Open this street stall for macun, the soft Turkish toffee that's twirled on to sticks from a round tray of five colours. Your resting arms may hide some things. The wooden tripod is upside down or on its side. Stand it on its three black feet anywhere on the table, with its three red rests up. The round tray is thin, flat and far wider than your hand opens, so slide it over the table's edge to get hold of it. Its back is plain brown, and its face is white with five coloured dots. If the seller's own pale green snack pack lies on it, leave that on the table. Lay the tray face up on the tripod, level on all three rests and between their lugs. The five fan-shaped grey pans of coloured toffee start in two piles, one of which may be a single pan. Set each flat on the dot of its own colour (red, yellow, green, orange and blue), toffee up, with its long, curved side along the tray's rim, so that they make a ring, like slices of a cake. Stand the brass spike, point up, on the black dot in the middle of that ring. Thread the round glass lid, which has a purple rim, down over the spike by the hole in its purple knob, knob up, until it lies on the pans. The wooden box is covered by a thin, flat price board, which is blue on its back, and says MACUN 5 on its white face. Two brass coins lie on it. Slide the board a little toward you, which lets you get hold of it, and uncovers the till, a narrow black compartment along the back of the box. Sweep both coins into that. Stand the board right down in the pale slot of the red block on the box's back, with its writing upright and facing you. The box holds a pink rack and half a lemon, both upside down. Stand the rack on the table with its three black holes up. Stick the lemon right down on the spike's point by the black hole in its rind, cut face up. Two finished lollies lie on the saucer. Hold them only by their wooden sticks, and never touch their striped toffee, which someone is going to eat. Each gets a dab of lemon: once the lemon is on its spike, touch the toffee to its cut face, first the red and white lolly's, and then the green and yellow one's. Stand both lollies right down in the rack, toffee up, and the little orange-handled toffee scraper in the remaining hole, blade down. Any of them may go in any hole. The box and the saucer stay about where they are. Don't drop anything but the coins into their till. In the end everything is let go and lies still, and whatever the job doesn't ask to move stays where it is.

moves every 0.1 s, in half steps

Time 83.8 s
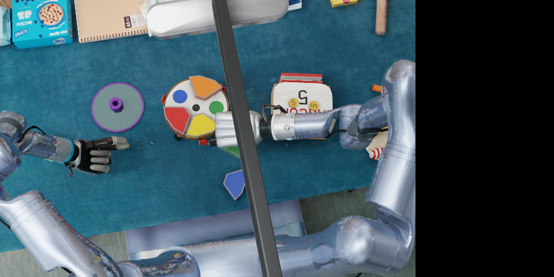C574 R511766330496600500400496492055e584667316 L447776328592500538500600502027e412677291

R469466598500512502490
R470482594498512498490
R475500577499510496490
R477508563501508494490
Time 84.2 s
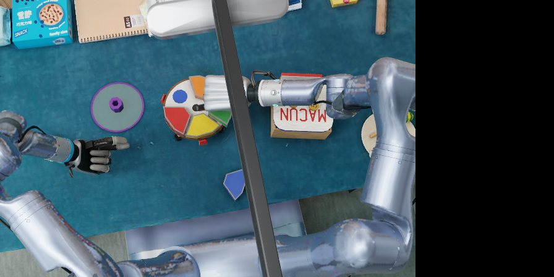C574 R505762346496600499400496499055e577665317 L447776328592500538500600502027e412677291

R486528536499506492490
R491538517501502492490
R500540502
R500534500
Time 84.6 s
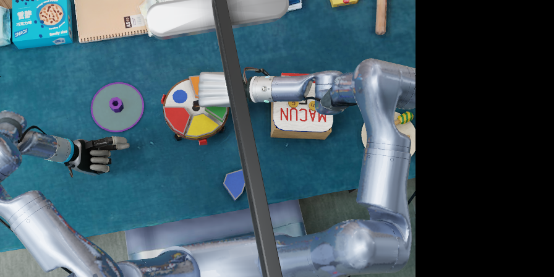C574 R503769351500600500400500501055e573669320 L447776328592500538500600502027e412677291

R502528500
R502524500
R502520500
R500518498
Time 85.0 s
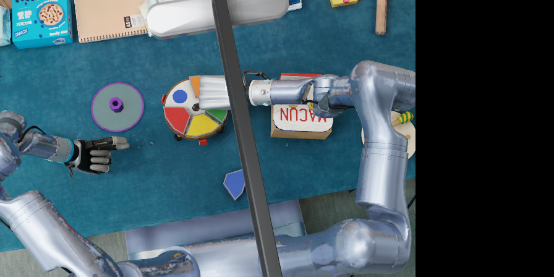C574 R503773351500600500400500501055e573673320 L447776328592500538500600502027e412677291

R500510500
R502504500
hold
hold
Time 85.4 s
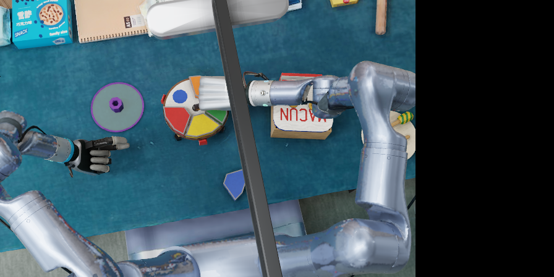C574 R503773351500600500400500501055e573674321 L447776328592500538500600502027e412677291

R502502500498502500520
R502502500498502500520
R500502500500500500510
R500502500
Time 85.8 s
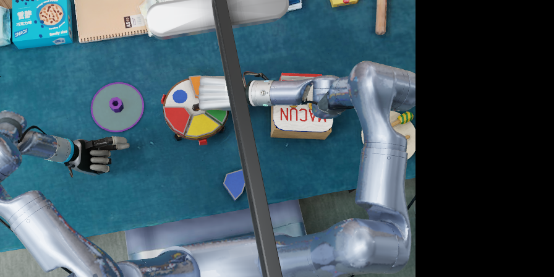C574 R503773351500600499400500502063e573674321 L447776328592500538500600502027e412677291

R502502500
hold
R500490500 L507502495494494501540
R500476500 L512506490486486502540
R506456503500502500500 L523512482473476502520
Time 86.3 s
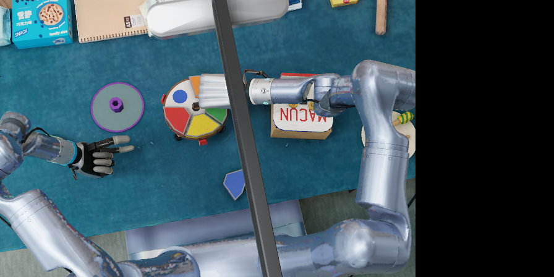C574 R503769351499600499400499502063e574671320 L449777327589504546499600494060e414675293

R512446504500504500500 L531516475465470500506
R563464512496504499500 L539514472464468500505
R610486518494502499500 L543516473461466502500
R640502525 L549514474461466502500
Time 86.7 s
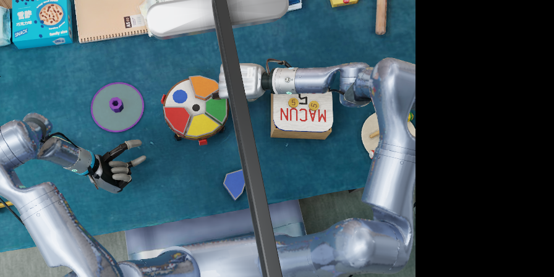C574 R518763354499600496400499504063e580666317 L457780323574519565504594467061e421672297

R636502521498498500500 L551512474461466502500
R633504520500498500500 L553510474462466500500
R626504521504496499500 L555508475462466500500
R595504514505498497500 L559506477462466500500
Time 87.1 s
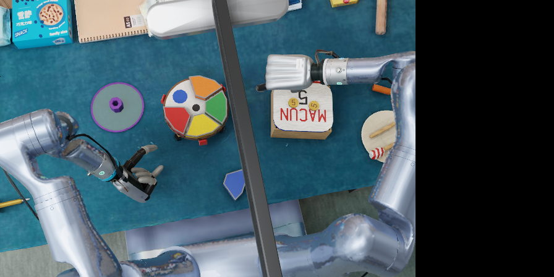C574 R544763359499600497400500503063e590670315 L467782319554540574516581444061e432670301

R569504509505498497500 L560506480462466500500
R532500503 L560506482464466498500
R512504498 L562506482464466498500
R499502496 L561506484462466498500
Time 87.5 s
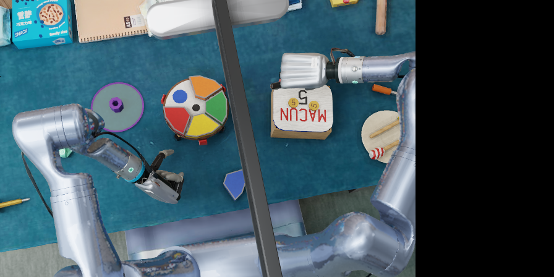C574 R550763360500600499400500502063e592672314 L477784316535559573532566432061e441671304

R498504498 L565502486462468498500
L564502490464468498500
L564504490464466498500
L562504490464466498500
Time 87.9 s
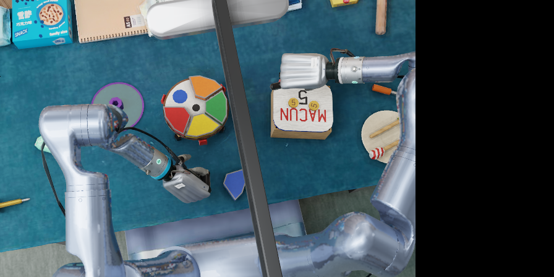C574 R550763359500600499400500502063e592673314 L492785313514581557555542428062e450674306

L564504492464468498500
L562506494464468498500
L560506496464466498500
L557506497464466498500
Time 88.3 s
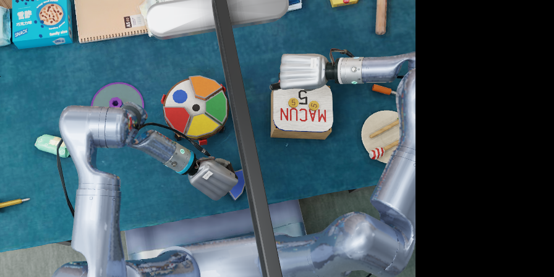C574 R550763359500600499400500502063e592673314 L504787311502594534574521436062e456680307

L555508497464468498500
L551512498462468500500
L549514500462468500500
L540516505463470502500
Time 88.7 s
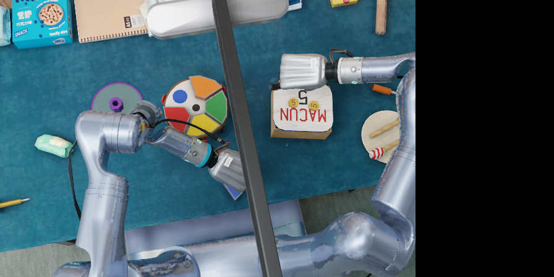C574 R550763359500600499400500502063e592673314 L514790310496600503588505453062e460687306

L530520503463470504500
L517518507475478504500
L507514507483486503500
L503508505492494501500
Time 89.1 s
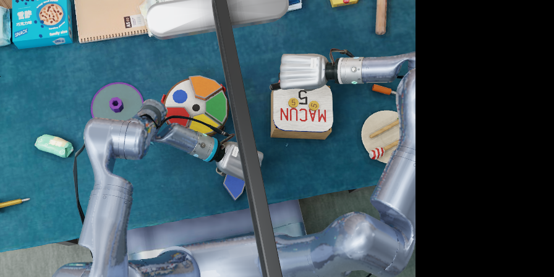C574 R550763359500600499400500502063e592673314 L517793310494598484594500466062e461694306

L501502504
hold
hold
hold
L496514497
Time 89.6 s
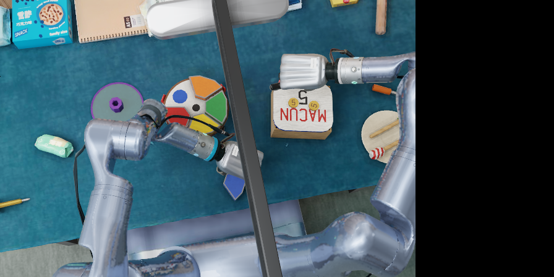C574 R550763359500600499400500502063e592673314 L517794310495598484594500466062e461696306

L495528495500498500500
L495532493
L496530497
L498524500
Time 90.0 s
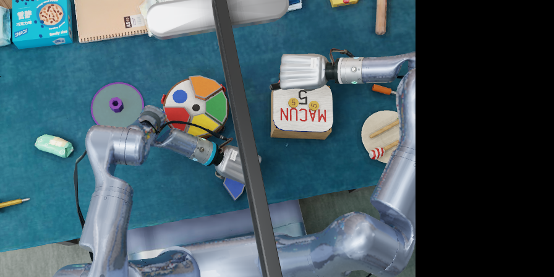C574 R550763359500600499400500502064e592673314 L516800309495598483594499467062e460701305

L498520500
L500510500500500500478
L500504500500500502478
L500500500500500500489
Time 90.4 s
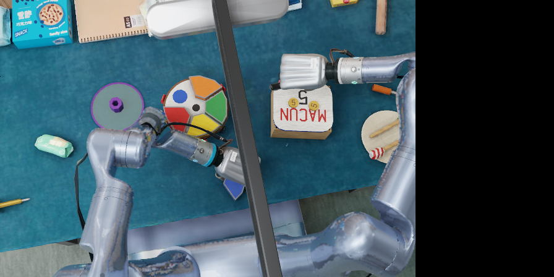C574 R550763359500600499400500502064e592673314 L516802309494598483594500467056e460703304

L500500500500500500491
L500500500500500500491
L500500500500500500491
L500492500
L500482500
L502474500
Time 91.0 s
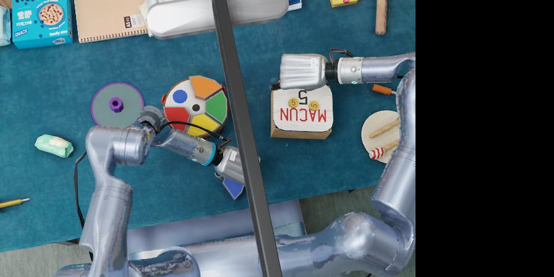C574 R550763359500600499400500502064e592673314 L516799309494598484594500466056e460700305

L502470498
L502480498
L502494498
hold
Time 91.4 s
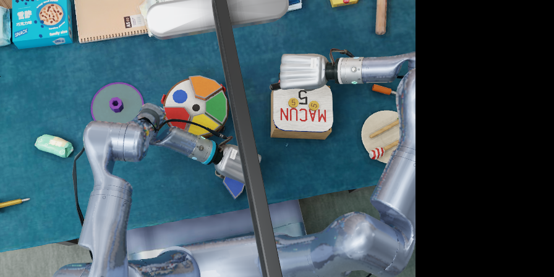C574 R550763359500600499400500502064e592673314 L516796309494598483594500466056e460696306

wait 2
L504488503500494498490
L505478505500486498490
L506456511501472496490
L508442512501462494490
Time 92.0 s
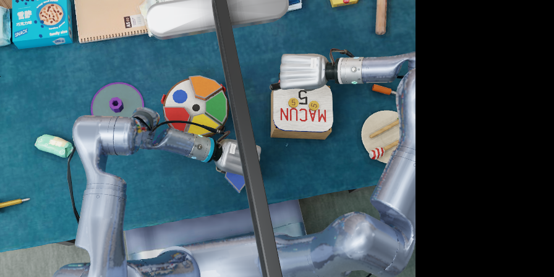C574 R550763359500600499400500502064e592673314 L517789313499599487598498481056e456689307

L506434511497456493490
L501434508493452493490
L495438515493448495490
L494444513490450496490
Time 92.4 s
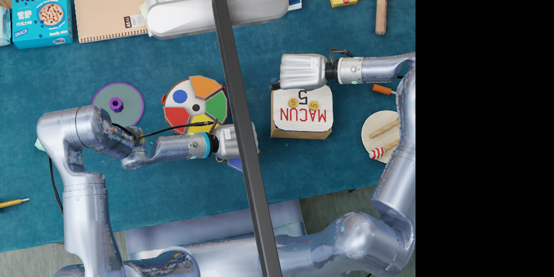C574 R550763359500600499400500502064e592673314 L516776320508599488598494519056e446677306

L492448513490452496490
L489450516492452497490
L487454520492452499490
L488456522494452499490
